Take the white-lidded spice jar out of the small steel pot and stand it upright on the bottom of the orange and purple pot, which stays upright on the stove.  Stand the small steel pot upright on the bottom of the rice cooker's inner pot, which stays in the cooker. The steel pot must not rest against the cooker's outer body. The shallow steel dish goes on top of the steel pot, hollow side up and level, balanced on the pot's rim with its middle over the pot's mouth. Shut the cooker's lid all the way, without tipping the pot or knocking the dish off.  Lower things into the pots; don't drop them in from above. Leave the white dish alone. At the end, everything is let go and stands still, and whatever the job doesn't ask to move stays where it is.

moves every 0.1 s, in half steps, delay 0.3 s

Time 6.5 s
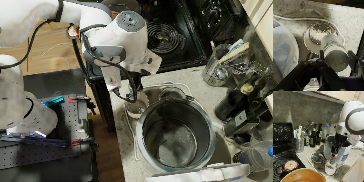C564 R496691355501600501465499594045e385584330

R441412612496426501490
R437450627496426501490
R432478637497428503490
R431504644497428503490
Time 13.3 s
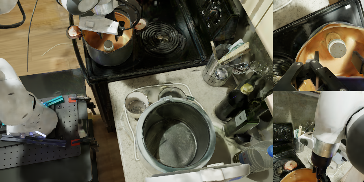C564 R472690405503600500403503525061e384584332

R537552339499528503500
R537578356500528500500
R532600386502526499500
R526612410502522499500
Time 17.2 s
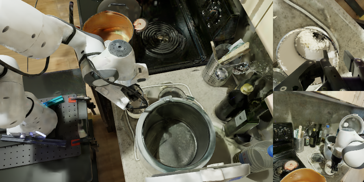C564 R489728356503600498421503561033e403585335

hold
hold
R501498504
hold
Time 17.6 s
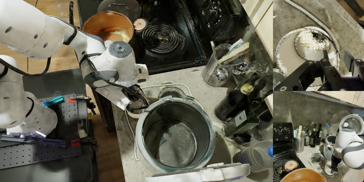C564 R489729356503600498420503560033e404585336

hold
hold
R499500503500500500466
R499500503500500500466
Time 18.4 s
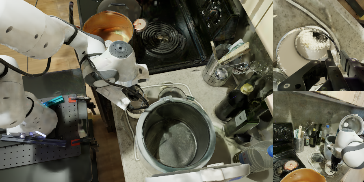C564 R490729356503600498420503561015e404585336

R493474503
R490450506
R483400511498506501496
R478356515500510500496
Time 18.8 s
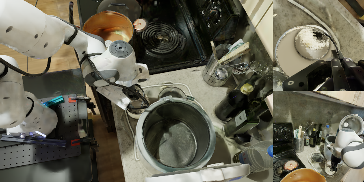C564 R490729356503600498420503560004e403585335

R475320519499514498496
R469304519499518498496
R465302516499520498496
R465306514499522498496
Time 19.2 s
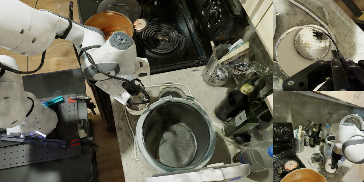C564 R490718358502600498421502561004e395584333

R478312500497524499496
R492318490497526499496
R531354453497530499496
R568388421496530501496
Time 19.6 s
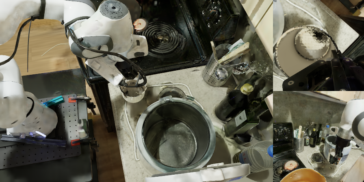C564 R487690361502600499425502566004e377586327

R598444390495530504496
R618484371494528507496
R631512364492524507496
R636524361491520506496
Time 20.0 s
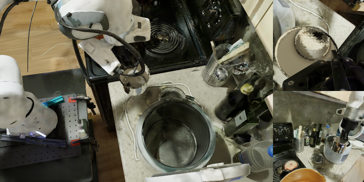C564 R491667357505600501433503574004e373587326

R641524364491518504496
R646522364492516501496
R637520374492516501496
R629516386494514500496
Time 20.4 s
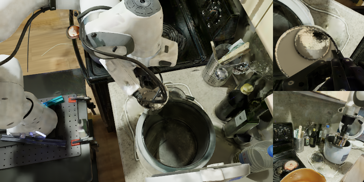C564 R507668338503600501443501582004e386585329

R603512413496512501496
R584508434496508501496
R555504459
R532498477
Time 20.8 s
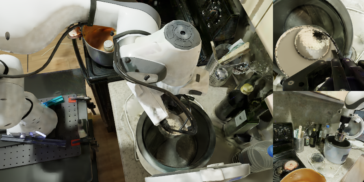C564 R525671320502600499450502586004e404585331

R514494488
R505492491
R501494491
R499494492
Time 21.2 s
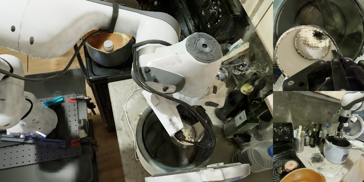C564 R533673315502600497452503587004e413587332

R499496492
R497498493
R499500496
hold
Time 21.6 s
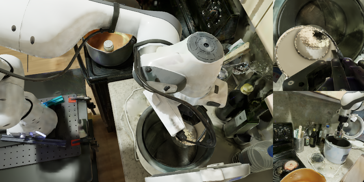C564 R533672315502600497452503588004e414587332

hold
hold
hold
hold
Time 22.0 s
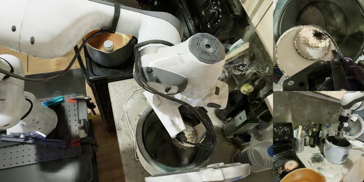C564 R533672314501600497452503588004e414587332

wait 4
R500520494
R500542489
R499574487
R501600491
R504624494
R504636499
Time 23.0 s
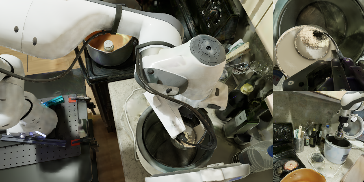C564 R533674313500600497452503588004e415587332

R503638503501500493496
R501634504501500493496
R501612504501500493496
R501592504501500493496
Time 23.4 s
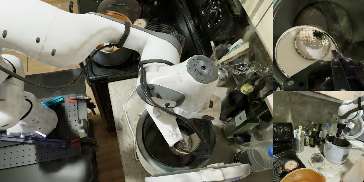C564 R533691312499600496452503588004e420589332

R503566503501500493496
R503548503501500493496
R503536503501500493496
R503532503501500493496
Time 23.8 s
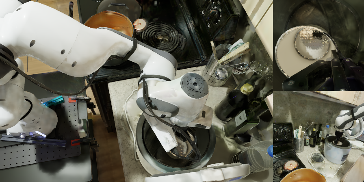C564 R533708312499600496452503588004e426592333

R501522504501500493496
R501514504501500493496
R501508504501500493496
R501504504501500493496
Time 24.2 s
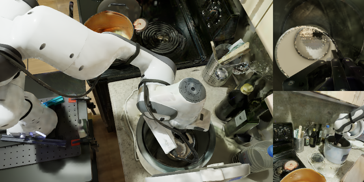C564 R533714312499600496452503588004e429593333

R501504502501500493496
R499504503
R494502502
R493500503
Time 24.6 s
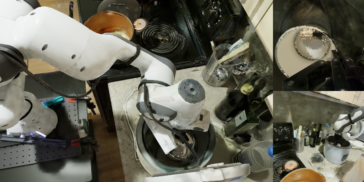C564 R533715312500600496452503588004e429593333

R493500503
R494500502
R496500501
hold
